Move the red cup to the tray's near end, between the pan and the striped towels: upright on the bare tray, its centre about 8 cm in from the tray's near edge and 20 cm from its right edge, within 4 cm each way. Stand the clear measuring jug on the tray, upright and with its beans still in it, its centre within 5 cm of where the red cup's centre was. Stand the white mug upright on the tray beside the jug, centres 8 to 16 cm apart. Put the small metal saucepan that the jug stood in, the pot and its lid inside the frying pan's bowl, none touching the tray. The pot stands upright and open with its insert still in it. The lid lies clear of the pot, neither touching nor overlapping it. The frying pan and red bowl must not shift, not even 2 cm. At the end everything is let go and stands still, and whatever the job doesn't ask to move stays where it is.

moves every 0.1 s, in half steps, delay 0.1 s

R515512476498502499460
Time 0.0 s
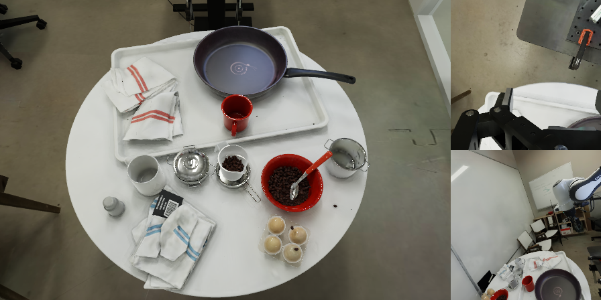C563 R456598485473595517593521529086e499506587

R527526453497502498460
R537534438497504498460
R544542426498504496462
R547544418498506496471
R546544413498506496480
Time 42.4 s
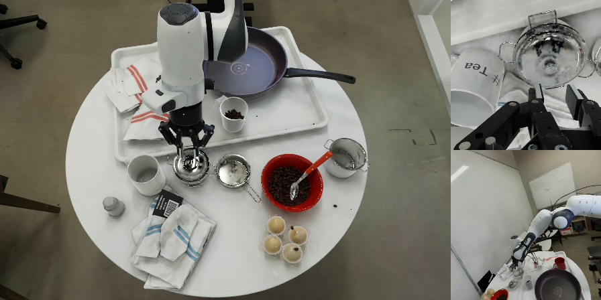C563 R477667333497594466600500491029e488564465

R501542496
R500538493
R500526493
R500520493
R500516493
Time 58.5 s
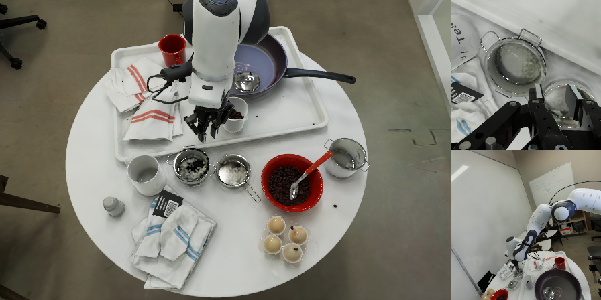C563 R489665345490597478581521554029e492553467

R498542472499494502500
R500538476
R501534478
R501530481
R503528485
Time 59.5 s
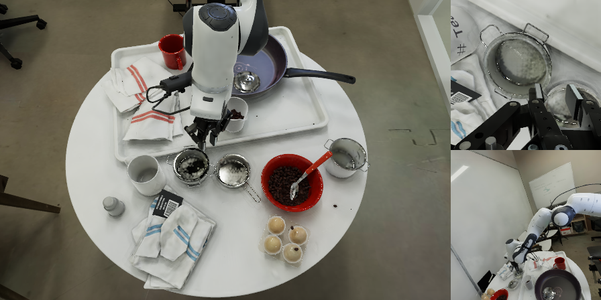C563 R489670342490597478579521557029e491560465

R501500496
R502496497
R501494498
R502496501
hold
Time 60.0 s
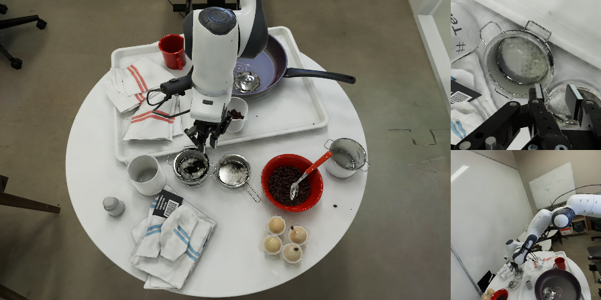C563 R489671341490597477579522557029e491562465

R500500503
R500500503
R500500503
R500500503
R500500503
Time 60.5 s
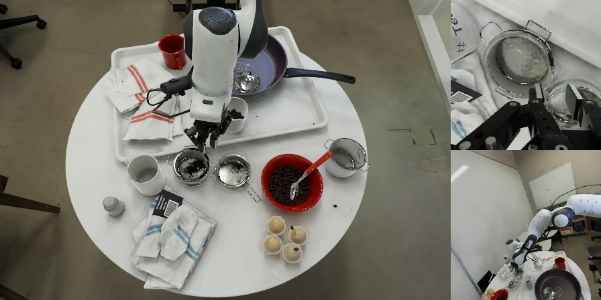C563 R489671341490597477580522556029e491562465

R500500503
R500500503
R500500503
R500500503
R500498503
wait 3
R496522499
R492540497
R492554494
R488560489
R487550483
R486542478
R486534475
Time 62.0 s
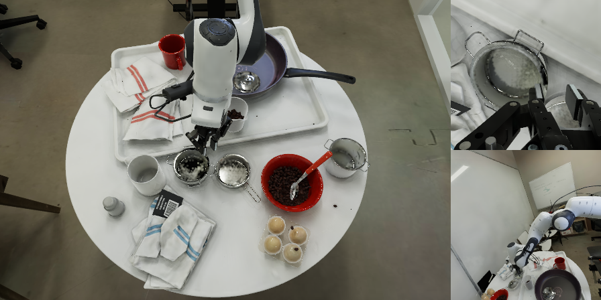C563 R489678343490597479580521557029e491566464

R486530475
R486530478
R486530478
R487530481
R487530481
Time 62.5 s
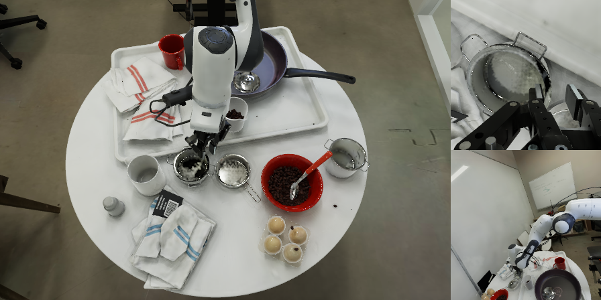C563 R488682342490597478580521556029e491571464

R489524482
R489516482
R490512483
R492508484
R491508486
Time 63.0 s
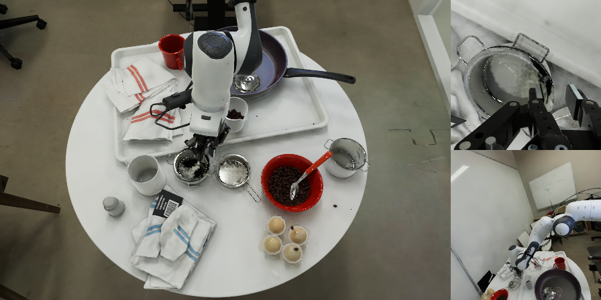C563 R487685341490597478580521556029e491574464

R492508487
R491506489
R493500490
R495494489
R499490492
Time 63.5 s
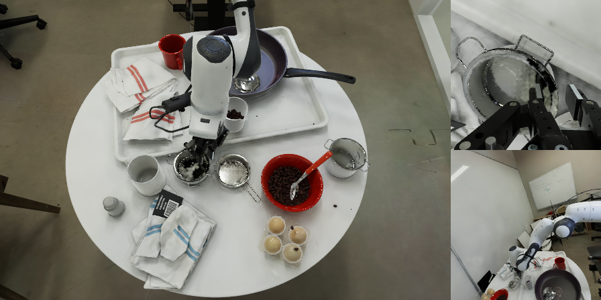C563 R486687340490597477580522556029e491577464

R501490496
R503494500
R503500502
R504502505
R505502504
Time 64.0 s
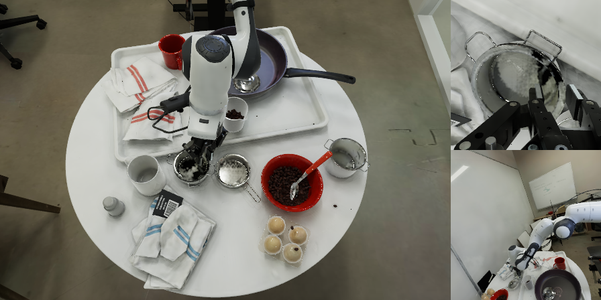C563 R486686339489597477579522556029e491578464

R505502504
R505502504
R505500504
R505500504
R503500502
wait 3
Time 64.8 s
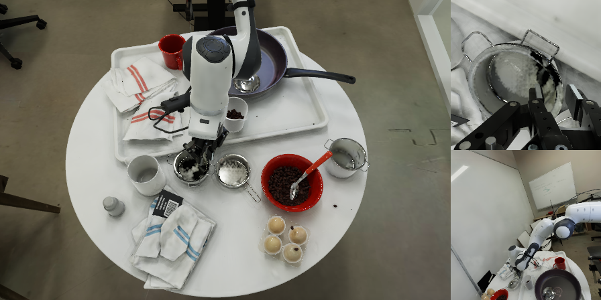C563 R486686339490597477580522556029e491578464

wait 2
R499498502499500502472
R499498502499500502471
R500496500499500502474
R498496499499500502483
R498494499497500500488
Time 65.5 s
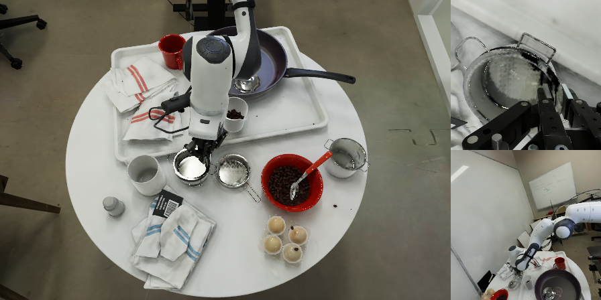C563 R486686340490597477580522556012e491578464

R498494499497500500488
R498494499499500502489
R496496499
R496496499
R496500499
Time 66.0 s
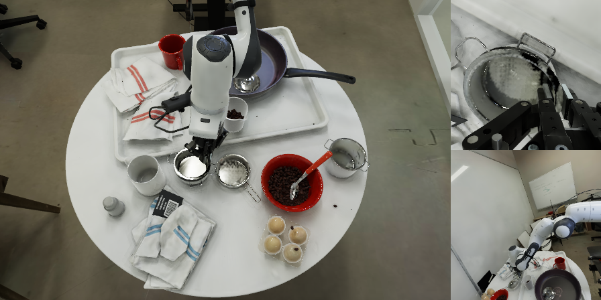C563 R487686339490597477579522557012e491577464

hold
R500478500
R501454498
R501420498
R499392502
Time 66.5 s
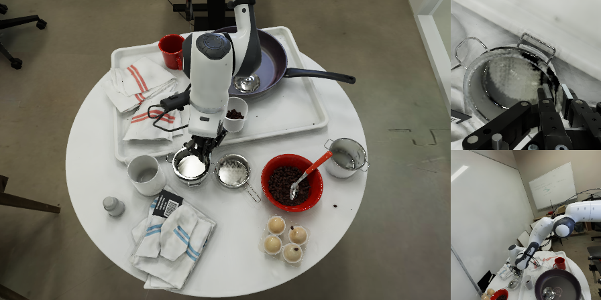C563 R486683339489597476579523557012e491575464

R500414507
R499446514
R499482519506502499490
R500504517506502499490
R499510512
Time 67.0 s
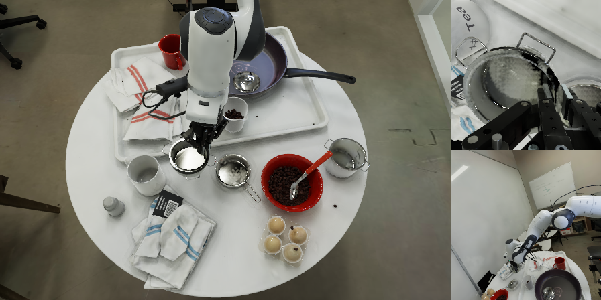C563 R486670338489596476579523557012e491564464

R499504502
R500496497
R500494493
R503494492
R502496494
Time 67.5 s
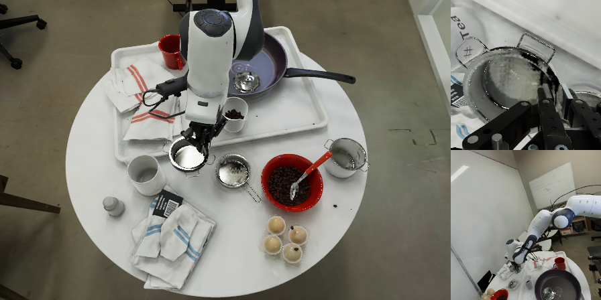C563 R486671340489597477580522556011e491563465

R502498494
R502498494
R499500494
R499502494
R498502496
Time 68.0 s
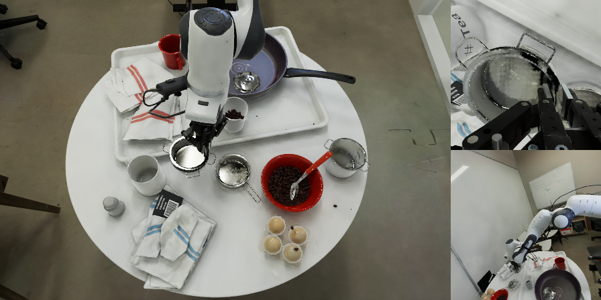C563 R486670340489597477580522556011e490563465

R500504497
R500506497
R501506498
R501506498
R501504498
R501502496
hold
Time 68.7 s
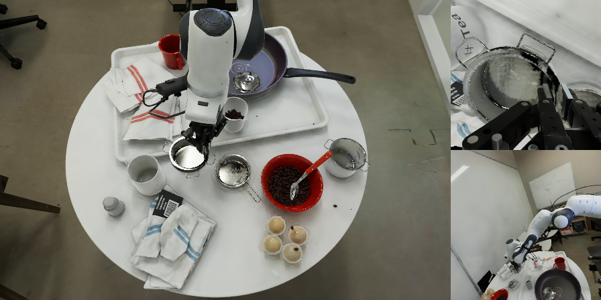C563 R486671340489597477580522556011e490564464

hold
hold
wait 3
R504466518
R507430535
R513420561
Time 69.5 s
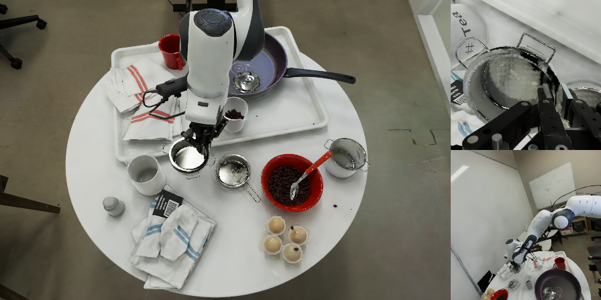C563 R486670339489597477580522556011e490563465

R515418588
R518426612
R512450603
R512464613
R512472620
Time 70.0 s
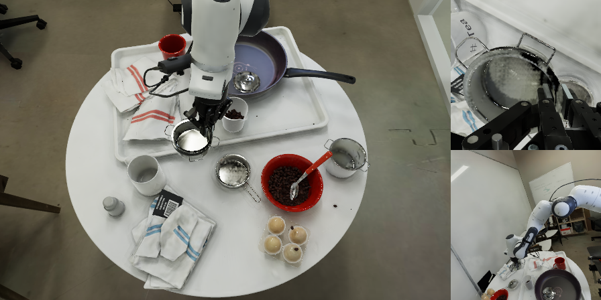C563 R489659347489597476580523556011e491547469

R515474629
R509476610
R508476615
R506476618
R507478626
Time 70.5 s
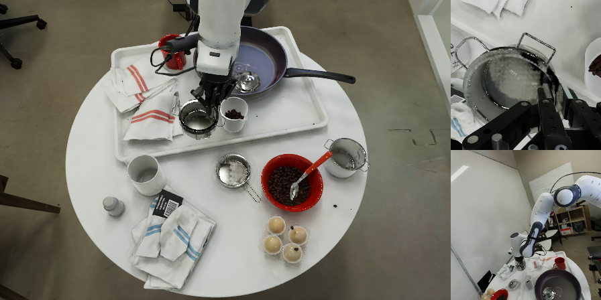C563 R493657361490597477579522557011e491534475

R504478607
R504480610
R504480614
R507484624
R502484606
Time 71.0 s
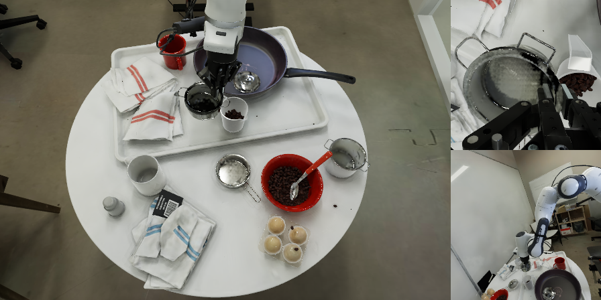C563 R495657374490597477579522557011e493526481

R504484610
R505484612
R508486622
R505484602
R505484605
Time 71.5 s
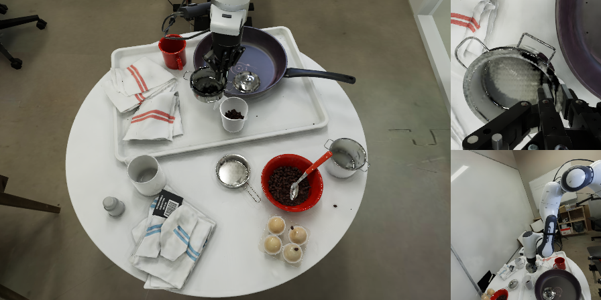C563 R498658390489597478579522557011e496518487

R504486610
R506490621
R505488602
R508490605
R510492606
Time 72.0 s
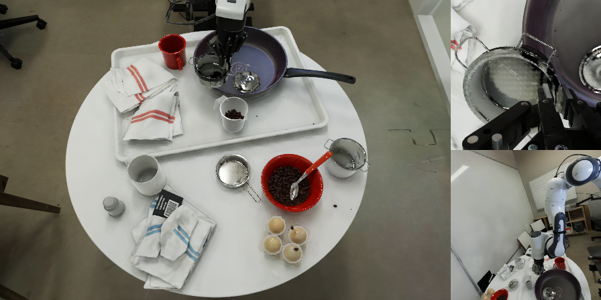C563 R500660405488597478579523558011e499513493

R511496617
R508494597498504496490
R510498601498504496490
R512500603496504495490
R513506611496504495490
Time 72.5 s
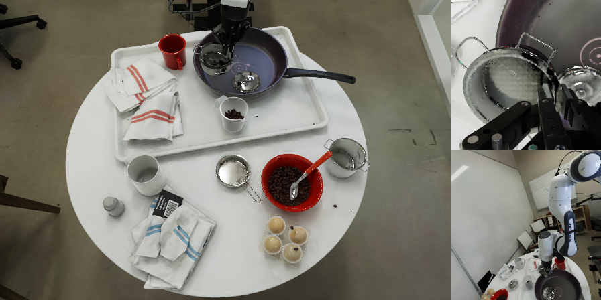C563 R503662417488597478578523558011e503511497

R513502594499504494490
R515516592499504494490
R514526589499504494490
R511540594499504494490
R508536577499504494490
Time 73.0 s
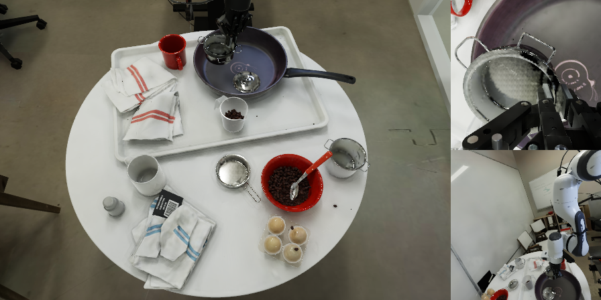C563 R505666432488596477578524558011e513511499

R504546560499504494490
R497546542498506496490
R492548531498506496490
R490544527498508496490
R491536523497508498490
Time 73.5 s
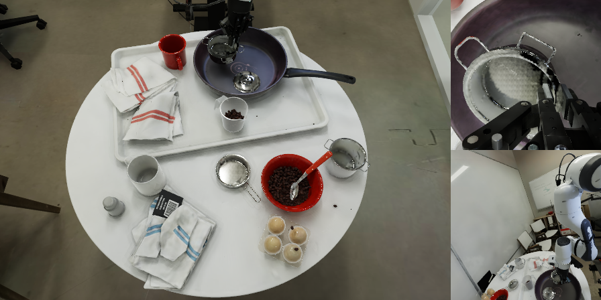C563 R507675441489597478578523559011e524518496

R494522515497506498490
R499516509495506496490
R498514506495506496490
R496512505496506495490
R496514505498506496490e504516488
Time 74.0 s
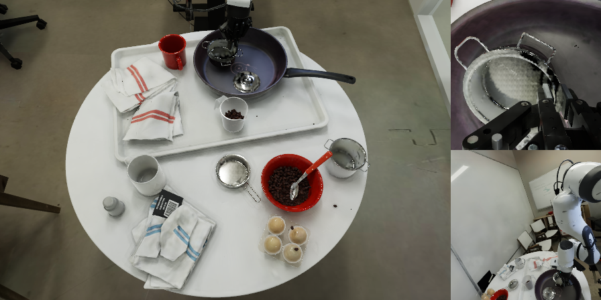C563 R507680442488597478578523559011e529524492

R496514505498506496490
R495514504496508495490
R492508504496508495490
R492502504496508495490
R492496504496508495490
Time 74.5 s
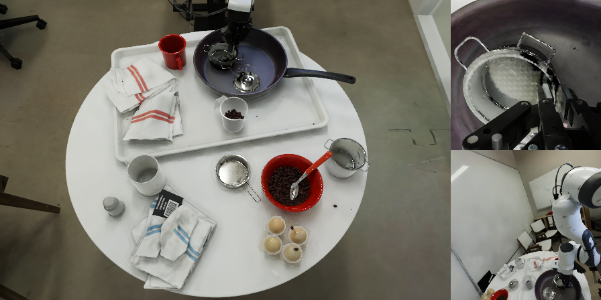C563 R507684442488597478578523559011e531528491

R492496504498506496490
R491496506498506496490
R491496506498506496490
R493496507497506498490
R494496508
R497496510e493494503
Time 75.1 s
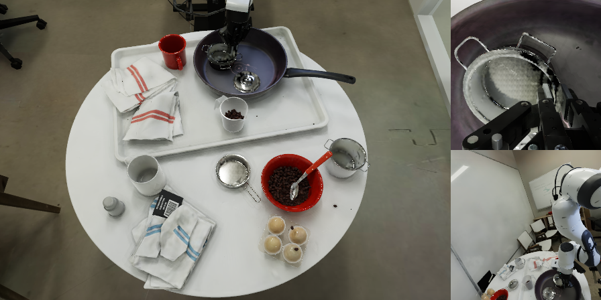C563 R507684442489597477580523556011e531528490

R499496509e493492503
R501496508
R501496508
R500496507
R501496506
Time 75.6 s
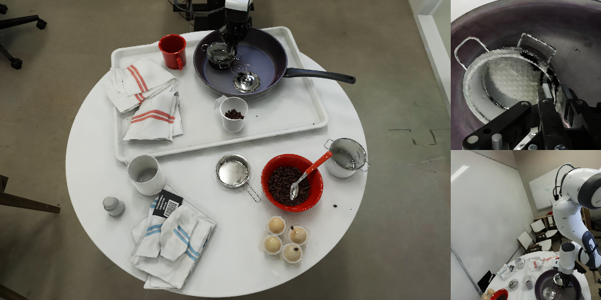C563 R506684442489596476580523556011e531528490

R500496503
R498496499
R500496497
R499496494
R499496494
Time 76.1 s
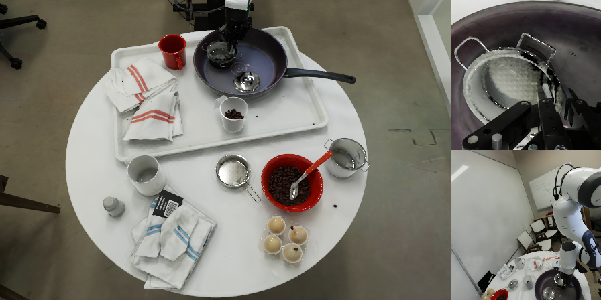C563 R507684444489597477580522556011e531528490

R499496494500500500515
R501498496500500500515
R500500497500500500515
R500502497500500500507
hold
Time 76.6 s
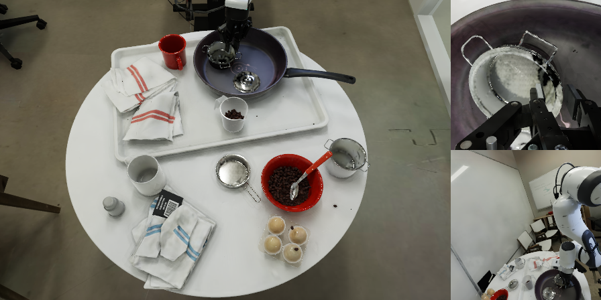C563 R506683443489597476580523556026e530526491

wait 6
R506464502
R514426505
R521404468500500497500
R526390437
R523406418497500493500
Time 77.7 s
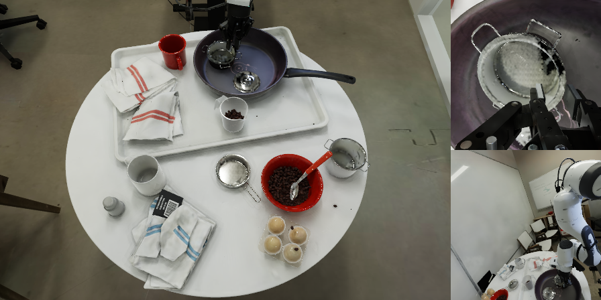C563 R508677440489597477580523556026e526521494

R515426405496502492500
R508448404496502492500
R505474435
R510486435
R512492432500498497500
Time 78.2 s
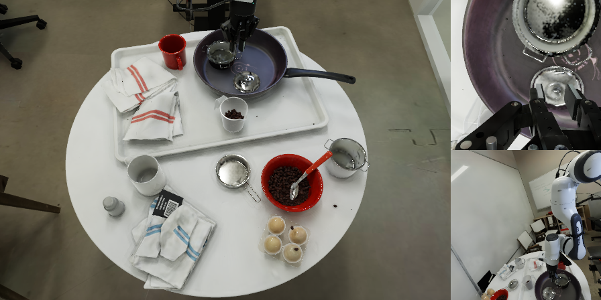C563 R510665423492596474582521554026e510512497

R517492419
R513494435
R511498431500500497500
R512504425499502494500
R516508413499502494500
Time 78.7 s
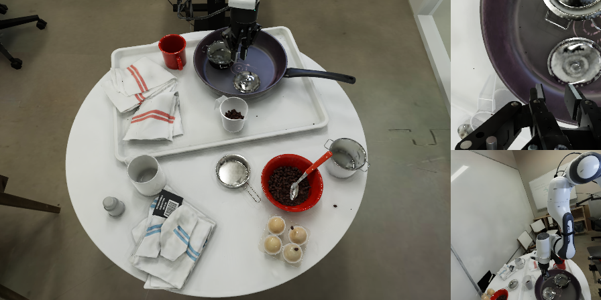C563 R511661410494596473582520554026e503513494

R515514432
R515518429
R518520424501500496500
R520518411502502494500
R519520430
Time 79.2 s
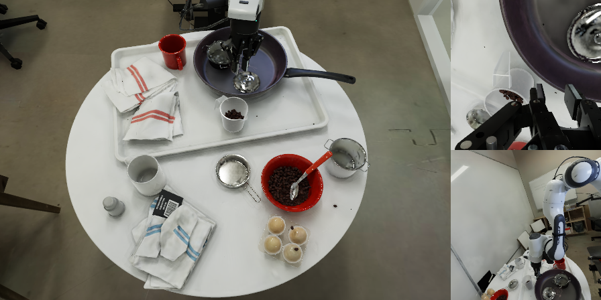C563 R512659397495596472583520553026e499516490

R517522426501502496500
R519524420499500494500
R521522409500500493500
R520524428
R521526424
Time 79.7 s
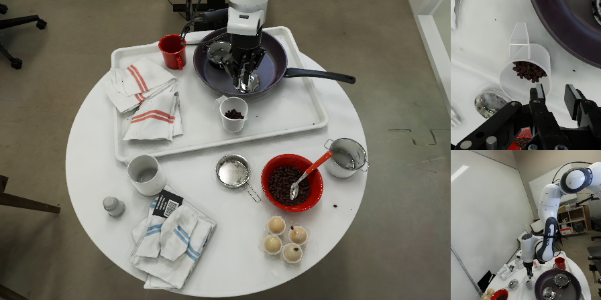C563 R512658382497596471583518552026e496522484

R522528419501502496500
R525528407500502493500
R524528426500500493500
R524532423500500493500
R523536418
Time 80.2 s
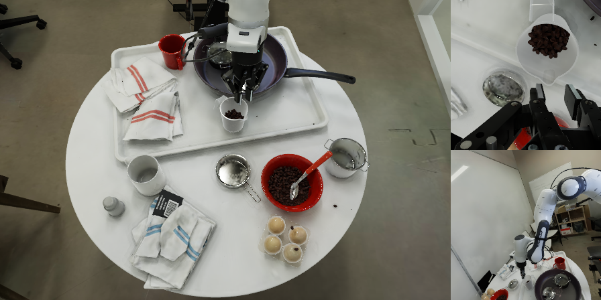C563 R513657368499595470584517551026e494529479

R524538406500500493500
R525536424
R526544420499500494500
R526550417499502494500
R529552412500502493500
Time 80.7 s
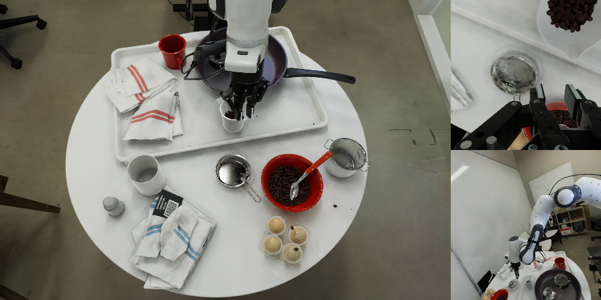C563 R513658356501595469585516551026e493537473

R530550425
R529558437
R526564450
R527566460
R529564467499498494500
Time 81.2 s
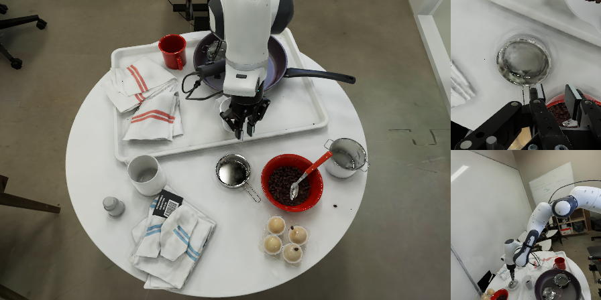C563 R513662344502595469586514549026e493550468

R530558472
R529552477
R529546481
R527544483
R529544484
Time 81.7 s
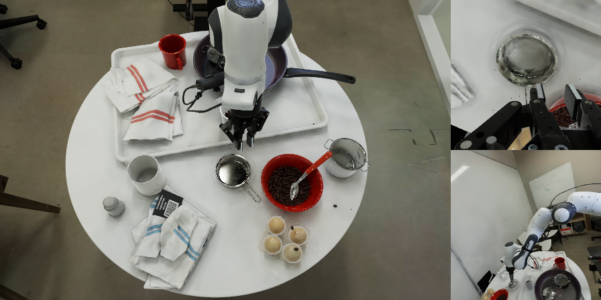C563 R513667340504595468586513549026e493557466

R529542487
R530538492
R531536495
R531532498
R532530501
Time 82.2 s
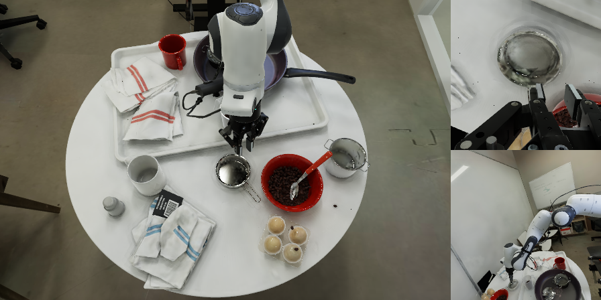C563 R513669337504595468586513549026e494562465

R530528502
R532528504
R528526503
R517520500
R503510500
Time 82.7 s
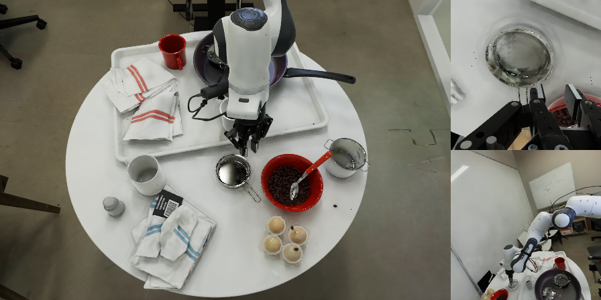C563 R517672338506595469586511550026e495564464

R492500497
R490496497
R493494500
R499496502
R500498503
